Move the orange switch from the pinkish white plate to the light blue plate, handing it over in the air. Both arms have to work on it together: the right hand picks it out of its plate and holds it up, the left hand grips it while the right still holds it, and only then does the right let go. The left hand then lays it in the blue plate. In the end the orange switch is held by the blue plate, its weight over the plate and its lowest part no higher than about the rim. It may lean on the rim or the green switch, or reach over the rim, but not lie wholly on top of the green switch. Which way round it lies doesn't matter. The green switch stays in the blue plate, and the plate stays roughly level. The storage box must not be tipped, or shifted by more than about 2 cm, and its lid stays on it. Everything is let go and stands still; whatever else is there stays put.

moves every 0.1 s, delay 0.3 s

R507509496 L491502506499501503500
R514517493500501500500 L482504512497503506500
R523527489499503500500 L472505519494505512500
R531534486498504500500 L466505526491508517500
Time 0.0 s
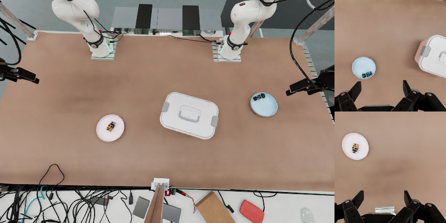C571 R350631330498599514400496509089e363565438 L633628313497600505400497495089e629566429

R535538486498506500500 L467503532489510520500
R537538486498507499500 L471501535488510521500
R536537487497507498477 L474501535488510521500
R536536487497507498477 L474502533487510522500
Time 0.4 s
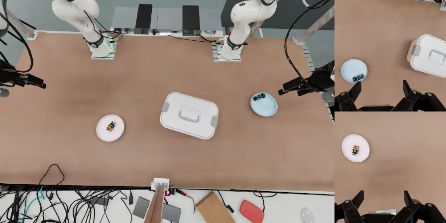C571 R355637326497599513401495510089e364566436 L624631315485599502401485499089e629565433

R536536487497508498478 L473503531487510522500
R536536488497508498494 L472504530487510522500
R537536487497508498500 L472503529487509522500
R536536487497508498500 L471502528487509522500
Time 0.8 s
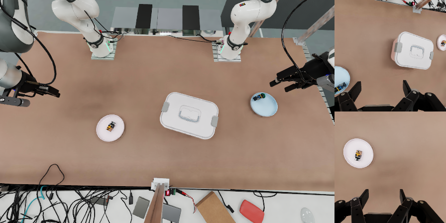C571 R364649322496599511401495515069e366567433 L615632322463593495407464511089e628562444

R536536487497508497500 L471501528486509522500
R536536487497508497500 L470501528486509522500
R535536488497508497500 L470500527486509522500
R535536488497508498500 L469500528486509522500
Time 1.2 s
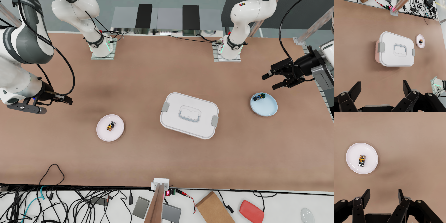C571 R373660317497600509402495521066e368569429 L607634329442581491420445524089e627561452

R535537488498508498500 L468499528487510522500
R535537488498508498500 L468498529487510523500
R534538488498508498500 L468497529487510523500
R533538487497509498500 L468496528487509524500
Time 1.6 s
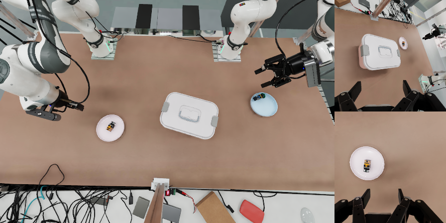C571 R382671313498600506404496527066e371571424 L599636335425565489436433537089e628561456

R532539488497509497500 L468496527487509524500
R532539488497508497500 L469497526487509524500
R530540489498508497500 L469498524487509524500
R529540490498508498500 L470500521487509523500
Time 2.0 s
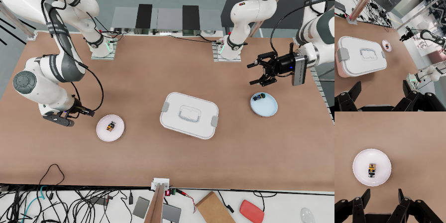C571 R390682309498600504406497533066e374575419 L590637342411545491457425550089e629561456

R522528493498506498500 L479500513490506517500
R520525493499505498500 L480501511492505516500
R517521493499504498500 L481499510492505515500
R516519492499504498500 L481498511492505515500
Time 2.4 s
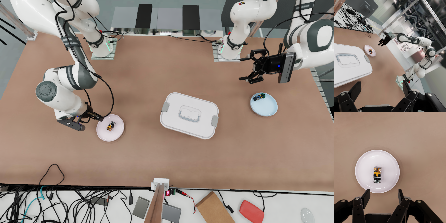C571 R397695306498600502408498539066e377579413 L582637350403524496478424561089e630561454

R515516493499504498500 L484499509493504512500
R514515494499504498500 L486500507495502510500
R512513495499503497500 L488499506495501508500
R511511495499503497500 L489498506496501507500
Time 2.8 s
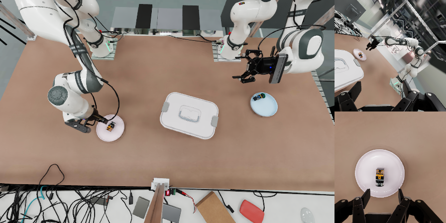C571 R400702305498600501409498540066e379582410 L576638354401512501492425566089e630561449

R510510496500502497500 L489497506496501506500
R510509497500502498500 L490497506496501506500
R510509497500502498500 L489498506496500506500
R510509496499502498500 L489498506496500506500
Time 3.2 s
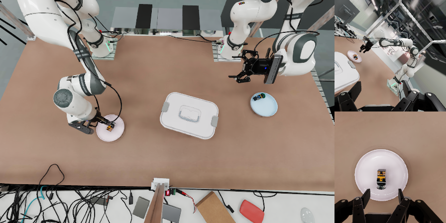C571 R402706304498600500409498541066e380584408 L573639356400507503497426568089e630562446

R510507496499502498500 L491499504497500505500
R509504497499503498500 L493498503497500504500
R509502498500503498500 L495497501497500504500
R508500498500503498500 L496497500497499504500
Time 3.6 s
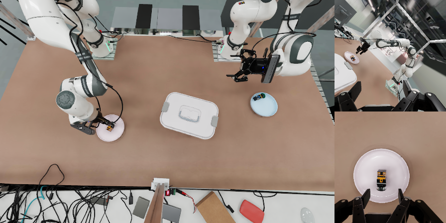C571 R402709304498600501409498541066e380585407 L571639357400504504500427569089e630562446

R508499498500502498500 L496497500498499503500
R508499498500502498500 L496498500498499503500
R507499498 L497498500498500503500
R505500499 L498499500
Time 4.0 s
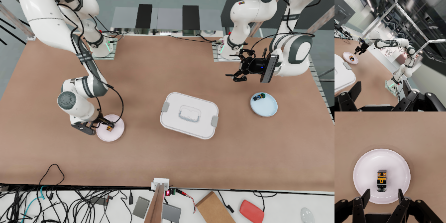C571 R402710304498600500409498542066e380586406 L571639358400503504501428569089e630562446

R502500500
R501501500
hold
hold
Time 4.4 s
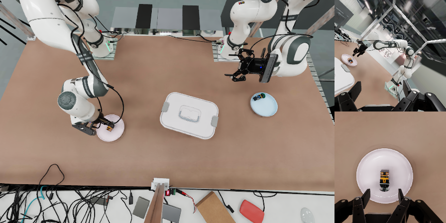C571 R404710303500600500410500543066e380586406 L569639358400500504503429571089e630562445

hold
hold
hold
R500511500
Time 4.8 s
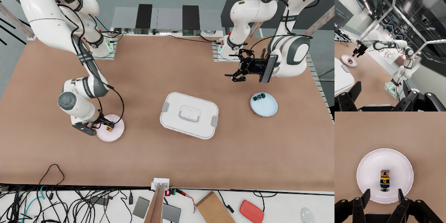C571 R404710303500600500410500543066e381587405 L570639358400500504503429571089e630562445

R500523500
R501535499500501500500
R502543497
R502544496
R502541496
R502532495
R502524495
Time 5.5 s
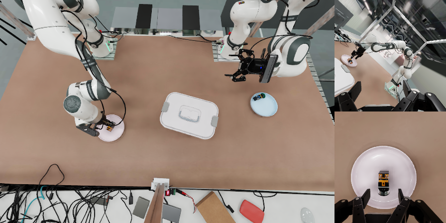C571 R405719304500600501410499544066e382590402 L570639358400500504503429571089e630562445

R502513495
R502505496
R501501497
R501499498
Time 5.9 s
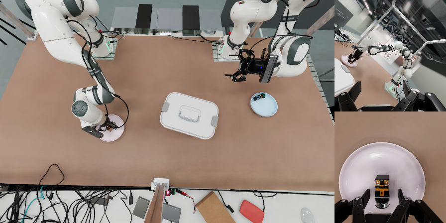C571 R405730303500600501410499544066e383595398 L570638358400500504503429571089e630562445

R501499498
hold
R500499499499500499460
R500500500499500499460
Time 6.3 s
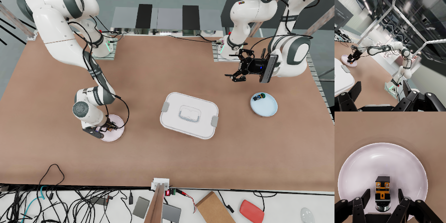C571 R405730303500600501410499544066e383596398 L570638358400500504503429571089e630562445

R500500501500500500460
R499500502500500500460
R499500502500500500466
R499500502500500500469
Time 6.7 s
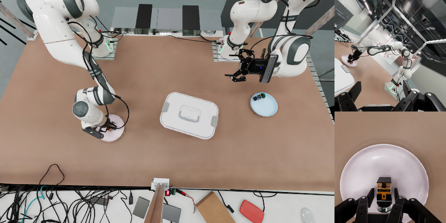C571 R405730302500600500410500544041e383596398 L570638358400500504503429571089e630562445

R499500502500500500469
R499500502500500500469
R499500502
R499500502
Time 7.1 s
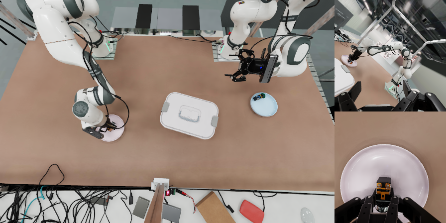C571 R405730302500600500410500544031e383596398 L570638358400500504503429571089e630562445

R499500502
R499500502
R499486502
R499472502
R499452502
R499434503
R498428505
R497430506
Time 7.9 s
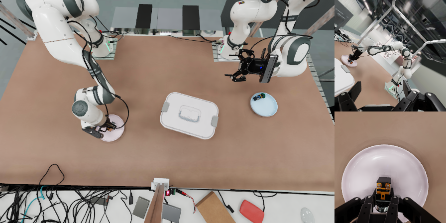C571 R406728302501600499410501544031e383595399 L570638358400500504503429571089e630562445

R496452506
R496473506
R495490505
R495499503502500502490
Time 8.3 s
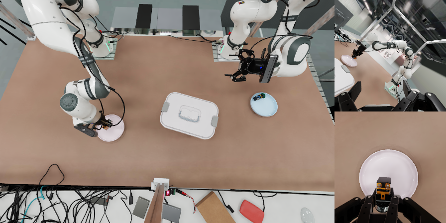C571 R406710301502600498410502544031e381587405 L570638358400500504503429571089e630562445

R496499502
R496497500
R497496499
R497496498
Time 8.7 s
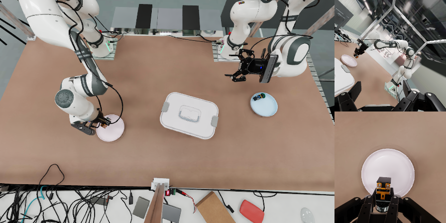C571 R406706303502600499410502544031e380585407 L570638358400500504503429571089e630562445

R498496497
R499496497
R500498497
hold
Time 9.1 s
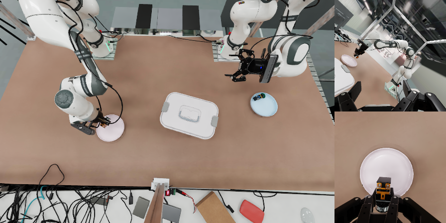C571 R405706303501600500410501545031e380585407 L570638358400500504503429571089e630562445

hold
R499502500
R499502500
R499502500
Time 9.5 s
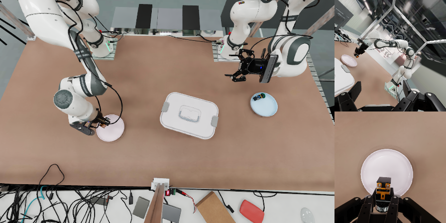C571 R405705303501600500410501544031e380585407 L570638358400500504503429571089e630562445

R499502500
hold
hold
hold
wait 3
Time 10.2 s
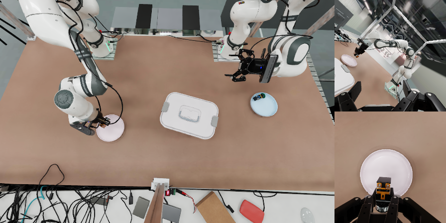C571 R405705303500600500410500544031e380585407 L570639358400500504503429571089e630562445

R510491503500500499490
R520483506500501497490
R536471512501501494490
R550460519502502490490
R561452525503503484490
R567449528503504480490
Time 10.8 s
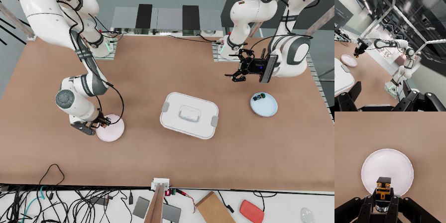C571 R407704303500600500410500544031e381584408 L570639358400500504503429571089e630562445

R567449529504504477490
R565451531504504475490
R564453532505504475490
R562454532504503474490
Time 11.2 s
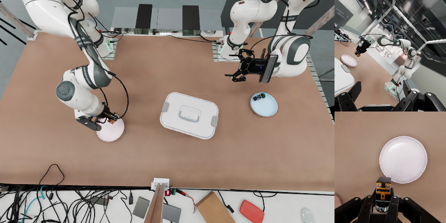C571 R424693307512599501412511547031e381581412 L570639358400500504503429571089e630562445

R561453532504503474490
R560452531503502474490
R559451530503503474490
R559451529502503474490
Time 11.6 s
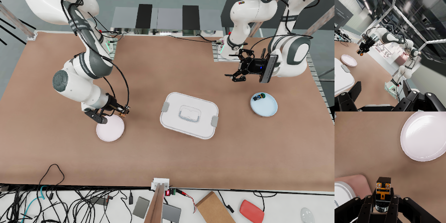C571 R445680314534594504419528552031e381577417 L570639358400500504503429571089e630562445

R559451528502503474490
R559452527501504475490
R555455524501504476490
R552457521500505477490
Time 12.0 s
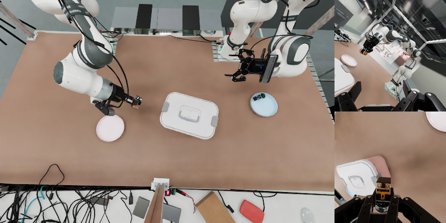C571 R464667322556583506430543557031e380574422 L570639358400500504503429571089e630562445

R545462518500505480490
R539465515500505482490
R536469514499505483490
R536472513499505483490
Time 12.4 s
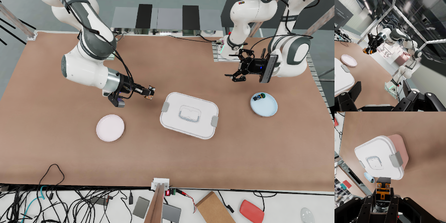C571 R482654329573568507443555560031e381572425 L570639358400500504503429571089e630562445

R537476514499505484490
R537479514499505484490
R539482514499505485490
R540486513499505485490
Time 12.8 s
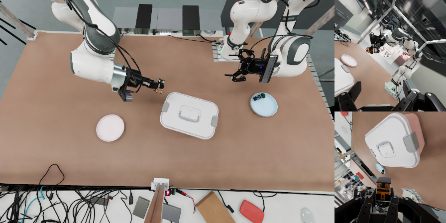C571 R495646334583555507454562563031e382572427 L570639358400500504503429571089e630562445

R541491512500505485490
R542495510500506484490
R542498509500506485490
R543500507500506485490
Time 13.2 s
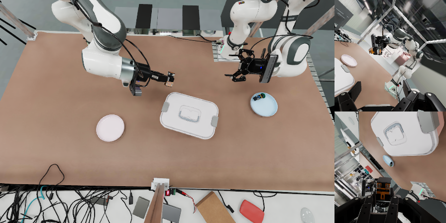C571 R507640340590543506464567565031e384572427 L570639358400500504503429571089e630562445

R544499506500506485490
R545497504501506484490
R546496503501506485490
R546497502501507485490
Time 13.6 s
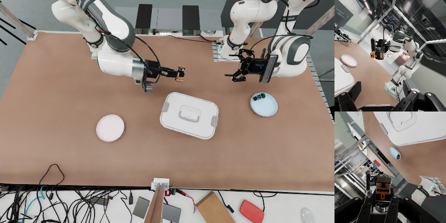C571 R520640346595530504475569567031e387574425 L570639358400500504503429571089e630562445

R547497502500507486490
R547497502500507487490
R547498503500506489490
R545498502501506490490
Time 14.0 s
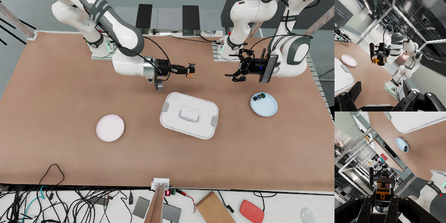C571 R533640351599516503487571569031e392578422 L570639358400500504503429571089e630562445

R533498497501506493490
R530498495500506494490
R526498494500506495490
R525497495500506496490
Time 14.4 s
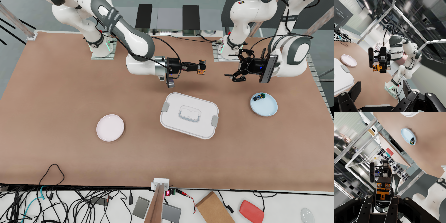C571 R546639356600506502495571570031e398583418 L570639358400500504503429571089e630562445

R521498495500506497490
R519498495500506498490
R516498494500506498490
R513499493500505499490
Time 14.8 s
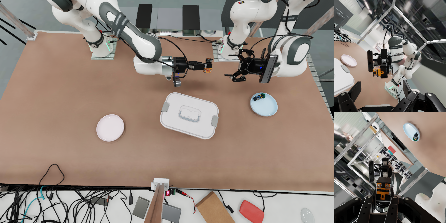C571 R554639358600502501498570571031e402587416 L570639358400500504503429571089e630562445

R512499493500505499490
R511500493500505499490
R511500493500505499490
R511500494500505499490
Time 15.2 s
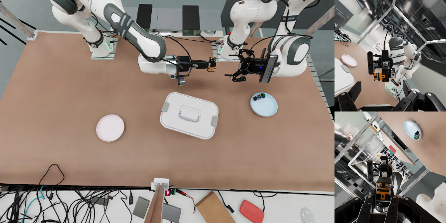C571 R558639359600501500499570571031e404589416 L570639358400500504503429571089e630562445

R509500493500505499490
R506500492499505499490
R503500491499505499490
R501500490500505499490
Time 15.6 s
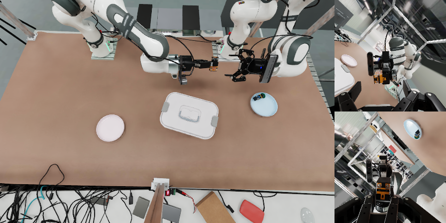C571 R561639360600501500499570571031e406590415 L570639358400500504503429571089e630562445

R501499490500505499490
R501499491500505499490
R501499492500504499490
R500500495
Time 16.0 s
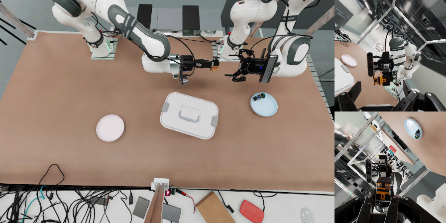C571 R562639360600501500499571571031e407591415 L570639358400500504503429571089e630562445

R500500497
R499500498
R498499499
hold
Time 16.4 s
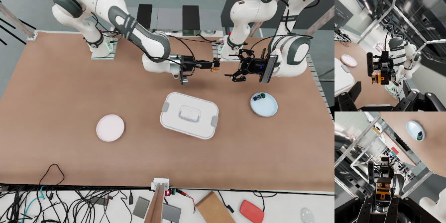C571 R563639358600500497502571571031e407592415 L570639358400500504503429571089e630562445

hold
hold
hold
hold
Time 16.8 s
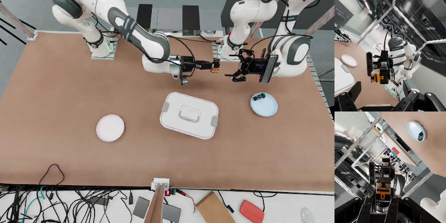C571 R562639358600500496503571571031e407592414 L570639358400500504503429571089e630562445

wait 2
L489500501
L480500502
L478500501
L476498500
L477497499
L479497499501497502500
L481497499501497502500
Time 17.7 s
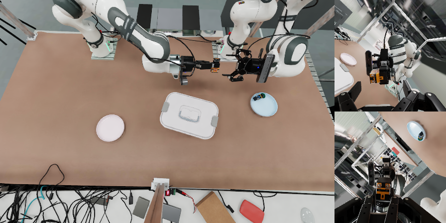C571 R562639358600500496503570571031e407592414 L566639358400502506503430571089e629562445

L485497500501497502500
L486497500501497502500
L487497499501497502500
L486497499501497502500
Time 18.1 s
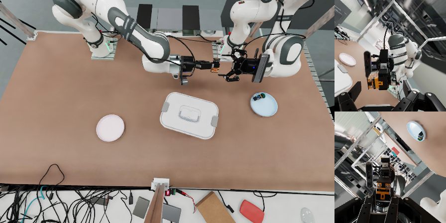C571 R562639358600500496503570571031e407592414 L561639358400502506503430571089e628562446

L486497499501497503500
L489497500502498503500
L492498500502498503500
L494498499501497502500
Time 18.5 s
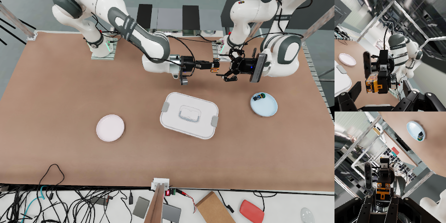C571 R562639358600500496503570571031e407592414 L558639358400503506502430571089e628562446

L495498498501497502500
L495498499501497502460
L495497499501498503460
L496498500501498502460
